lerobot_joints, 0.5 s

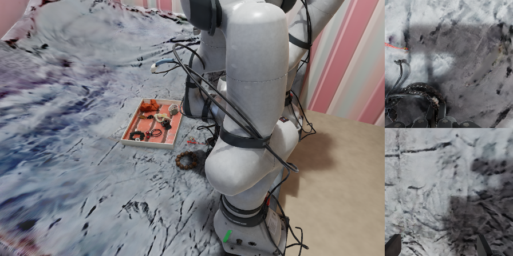R joints -6 -20 -16 -153 -7 133 -22, 370 -448 214, 0 0 -100, 11 -99 0, 89. L joints -26 11 -28 -164 37 171 -41, 148 5 21, 0 1 -100, -76 -64 -1, 9. Camera -21 701 767, 30 -69 -66, -91 -40 0
{"right_j1.pos": -6.0, "right_j2.pos": -20.0, "right_j3.pos": -15.6, "right_j4.pos": -152.7, "right_j5.pos": -7.3, "right_j6.pos": 133.1, "right_j7.pos": -22.4, "right_grip.pos": 100, "left_j1.pos": -26.4, "left_j2.pos": 10.8, "left_j3.pos": -28.1, "left_j4.pos": -163.6, "left_j5.pos": 36.8, "left_j6.pos": 170.9, "left_j7.pos": -41.3, "left_grip.pos": 10}

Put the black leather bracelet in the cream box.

{"right_j1.pos": -6.0, "right_j2.pos": -20.0, "right_j3.pos": -15.6, "right_j4.pos": -152.7, "right_j5.pos": -7.3, "right_j6.pos": 133.1, "right_j7.pos": -22.4, "right_grip.pos": 100, "left_j1.pos": -12.8, "left_j2.pos": -6.5, "left_j3.pos": -51.7, "left_j4.pos": -165.2, "left_j5.pos": -14.2, "left_j6.pos": 160.1, "left_j7.pos": -0.6, "left_grip.pos": 0}
